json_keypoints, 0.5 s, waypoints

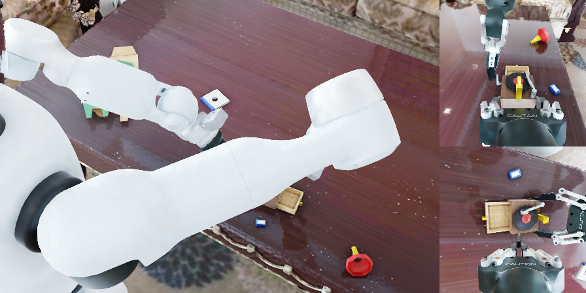R 548 -223 44, 13 38 -92, -13 92 36, 10. L 487 -193 16, 10 -76 -64, -99 -13 0, 68. Camera -165 -493 1064, 52 34 -78, 54 -84 0
{"right": {"points": [532.2, -268.4, 154.2, 549.7, -236.7, 38.8, 545.7, -209.5, 49.5]}, "left": {"points": [474.6, -101.4, 92.4, 443.2, -198.7, 15.7, 530.5, -187.1, 15.8]}}

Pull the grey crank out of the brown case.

{"right": {"points": [529.4, -276.4, 144.7, 546.3, -245.1, 29.4, 543.0, -221.2, 38.3]}, "left": {"points": [474.7, -101.5, 92.7, 463.6, -196.0, 15.8, 510.0, -189.8, 15.8]}}
